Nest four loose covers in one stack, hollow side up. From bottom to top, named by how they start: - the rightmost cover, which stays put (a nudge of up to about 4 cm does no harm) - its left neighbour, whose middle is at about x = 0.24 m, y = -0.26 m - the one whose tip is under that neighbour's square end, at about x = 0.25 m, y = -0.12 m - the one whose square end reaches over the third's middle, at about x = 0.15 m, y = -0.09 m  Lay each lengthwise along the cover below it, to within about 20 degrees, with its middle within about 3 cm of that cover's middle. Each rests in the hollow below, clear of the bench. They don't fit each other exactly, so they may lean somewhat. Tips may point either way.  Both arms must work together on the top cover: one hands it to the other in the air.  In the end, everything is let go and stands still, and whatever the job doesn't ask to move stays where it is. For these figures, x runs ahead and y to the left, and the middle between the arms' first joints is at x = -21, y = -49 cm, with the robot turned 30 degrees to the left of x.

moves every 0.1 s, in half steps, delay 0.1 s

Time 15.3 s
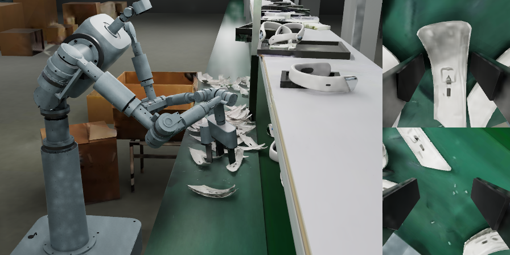C521 R537701683517596524554511416072e471642596 L526723731506600495439500421066e460672790

hold
hold
L498500500500500500467
L498500500500500500467
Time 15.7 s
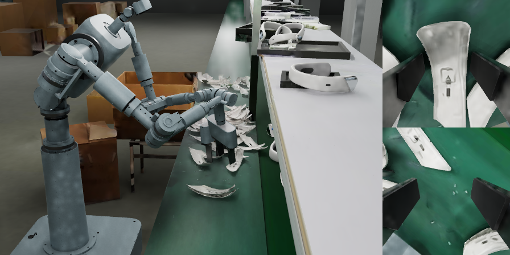C521 R537701683517596524554511416072e471642596 L526723731506600495439500421058e459672790

L500500500500500500483
L500500500500500500492
L500500500500500500492
L500500500500500500492
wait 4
L500486502
L500470502
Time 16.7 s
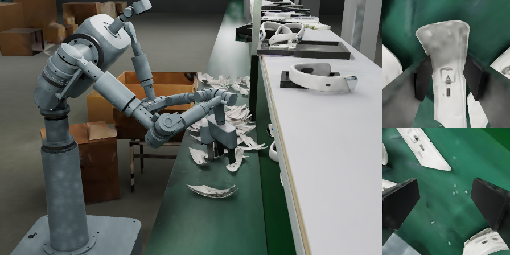C521 R537701683517596524554511416072e471642596 L525723732506600495439500421042e460672789

L496446504500496500490
L493428507502494498490
R501498506500496500500 L489444507504484496490
R503498512498492500500 L483464508504474496490
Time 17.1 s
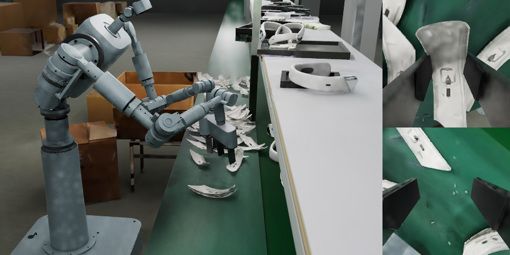C521 R537701683517596524554511417072e471641596 L524712734507600497443501418042e460671788

R510496525498484496500 L465472513505462493490
R514494539499476494500 L453472516509454491490
R517492551499468494500 L455482514507458493490
R522490560499464492500 L461486514505462493490
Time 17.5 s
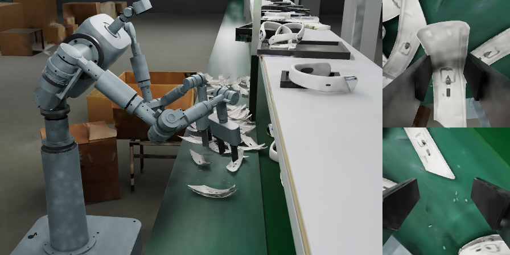C521 R540700689517595525566508425072e473639601 L517705737512599505470509405042e455673783

R522488564499462492500 L469490511506466495490e485506493
R520490562499462492500 L478496506506470495490e496502498
R517496553499468494500 L483496510507464493490
R514502543499472494500 L479496510507456493490
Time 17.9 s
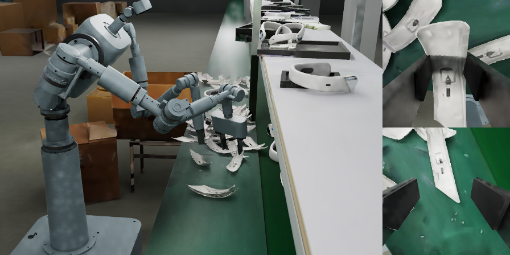C521 R545699701515595529585503447072e477634612 L511703739513598513498514401042e451675780

R511508535500478496500 L480498506508462495490
R509514531500484498500 L482500506506470495490e502498496
R508522525500490498500 L490500503504480498490e513498511
R506528524500494498500 L496500504504490498490
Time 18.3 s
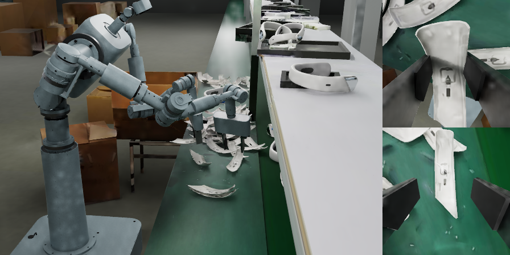C521 R547701709513594531592500460072e478631620 L506703741512597521525518405042e448675777

R504524516
R501514508
R500506502 Le513498511
Le513498511
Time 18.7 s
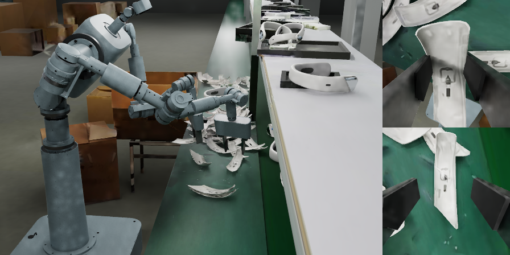C521 R548705712513594531593499462072e477631624 L506703741512597523528519406042e449675777

hold
hold
hold
hold
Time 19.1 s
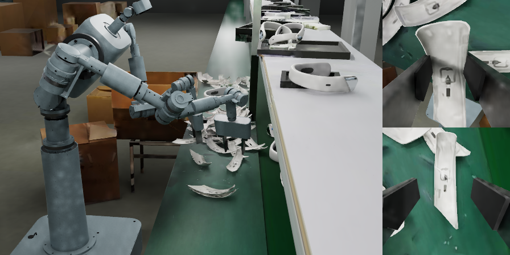C521 R548705712513594531593499462072e477631624 L506703741513596523528519406042e450675778

hold
hold
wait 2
R503510506
R503520510
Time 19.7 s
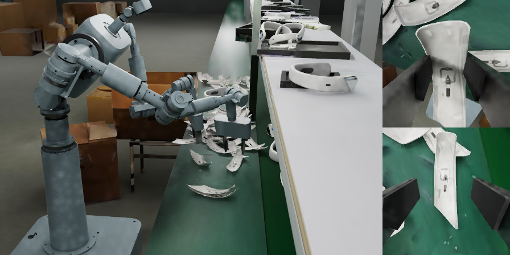C521 R549705712513594531593499462072e477631624 L506703741512597523528519406042e450675779

R504540520
R506556526
R504552524
R504544518
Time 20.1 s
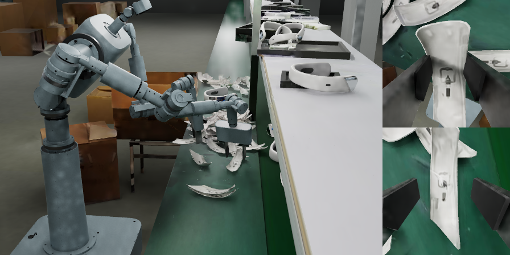C521 R550714716514594531593499462072e476630631 L506703741512597523528519406042e450675779

R503532514
R501524510
R501516508
R501512506
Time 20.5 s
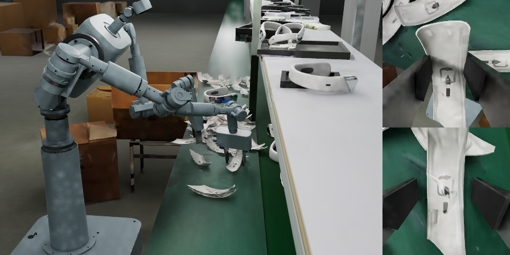C521 R551722718513594531593500462072e475629638 L506703741512597523528519406042e450675779

R500506504
hold
hold
hold
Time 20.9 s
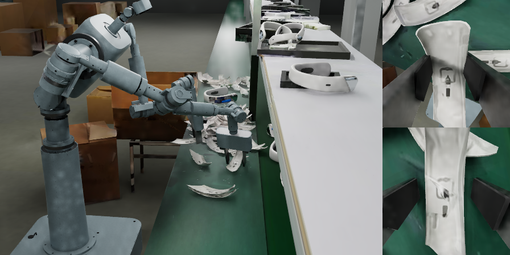C521 R551723719513594531593499462072e474628640 L506703741512597523528519406042e450675779

R500500500500498500461
R500500500500498500461
R500500500500500500477
R500500500500500500491
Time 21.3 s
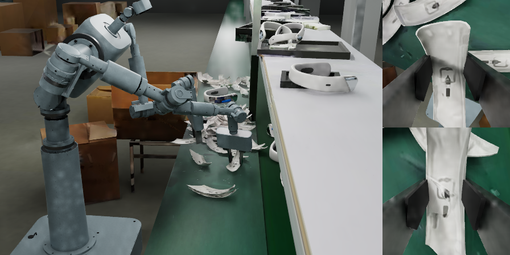C521 R551723719513594531593500463042e474627640 L506703741512597523528519406041e450675779

R500500500500500500491
R500500500500500500491
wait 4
R500488496500504500490
R499474492500506500490
R496456482500510500490
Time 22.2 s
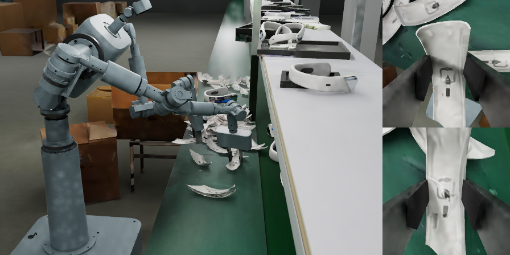C521 R551720719514594531592500461042e475628638 L506703741512597523528519406041e450675779

R491442473500514502490
R493454465500522500490
R495472464498528500490
R487484449498538502490
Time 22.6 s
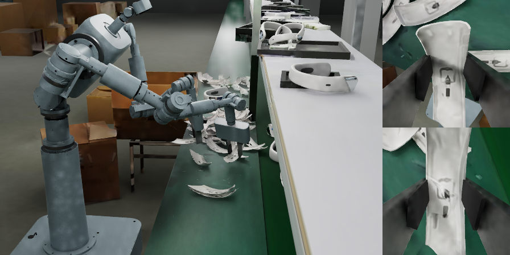C521 R549710713517594529585501448042e476633626 L506703741512597523528519406041e450675779

R484486441498546502490
R482488435498546502490
R481490431498546502490
R481490431498548502490
